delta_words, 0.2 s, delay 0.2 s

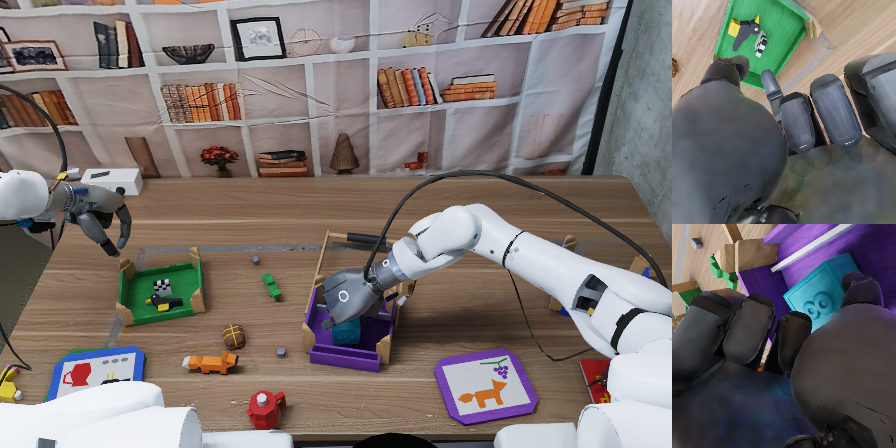R 10 910 697, -3 86 50, 100 0 7, 44, tips -64 -137 233, -63 -194 232, -28 -136 138, -7 -141 132, 7 -152 120. L -423 765 754, 1 98 -18, -4 18 98, 16, tips -61 154 218, -61 178 218, -32 148 126, -15 158 120, 5 162 111. Camera 963, -1 68 73, 100 1 0

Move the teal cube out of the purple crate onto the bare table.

R right 1 up 14 near 1 cw 1 close 16 L right 0 tipaway 0 open 2t500501500i500499500
